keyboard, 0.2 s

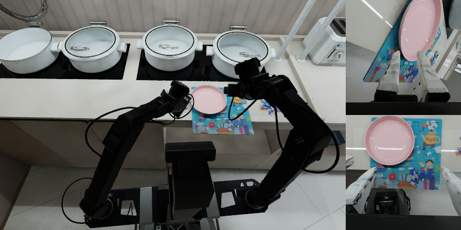R 256 565 485, 0 76 65, 100 1 -2, 99. L 77 712 522, 48 69 54, 50 -72 49, 25. Camera 809, 0 84 55, 100 0 0

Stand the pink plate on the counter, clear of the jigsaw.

L> d14 f17 s1 k2 x1
